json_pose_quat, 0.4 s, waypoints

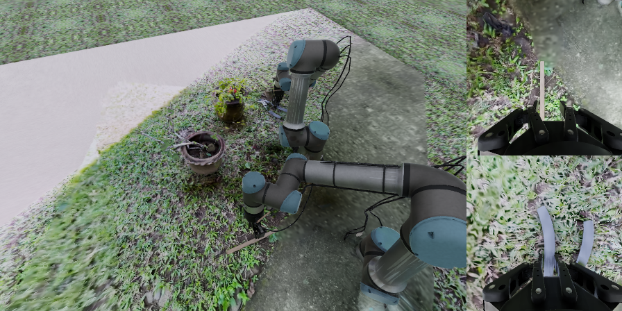R 46 -787 15, 0 1 -100, 77 64 1, 29. L 477 138 168, -4 16 -99, -20 96 17, 54. Camera 645 492 1130, -13 -62 -78, -98 21 0
{"right": {"position": [0.046, -0.787, 0.015], "rotation": [0.000, 0.425, 0.905, 0.004], "gripper": 0.029}, "left": {"position": [0.477, 0.138, 0.168], "rotation": [0.012, 0.103, -0.991, -0.083], "gripper": 0.054}}

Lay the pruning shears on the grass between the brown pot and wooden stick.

{"right": {"position": [0.046, -0.787, 0.043], "rotation": [0.001, 0.431, 0.902, 0.000], "gripper": 0.000}, "left": {"position": [0.477, 0.139, 0.168], "rotation": [0.008, 0.103, -0.991, -0.083]}}
